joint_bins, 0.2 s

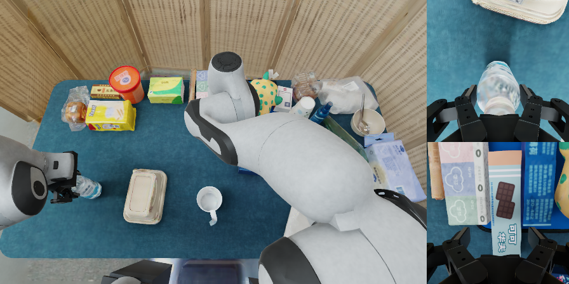R joints 22 35 4 -99 -3 136 -25, 617 40 98, 4 2 -100, 13 -99 -2, 80. L joints 28 -10 6 -159 1 149 60, 316 459 125, 0 -1 -100, -95 -31 0, 58. Camera 242 10 845, 36 5 -93, 15 -99 0

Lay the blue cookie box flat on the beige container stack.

128 128 128 128 128 129 128 239 128 128 128 128 128 128 128 54
